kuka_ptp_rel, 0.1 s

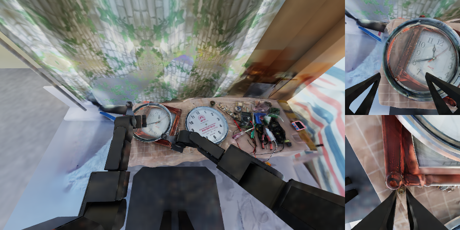R joints -15 11 53 -71 -10 26 58, 402 -2 15, 6 20 -98, 96 -29 0, 20. L joints 0 -3 0 92 2 6 -65, 507 234 122, 45 5 -89, 12 -99 0, 99. Torso joints 123. Base. Camera 217 24 700, 51 -1 -86, 0 -100 1

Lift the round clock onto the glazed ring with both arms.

R: GRIP(25.4)
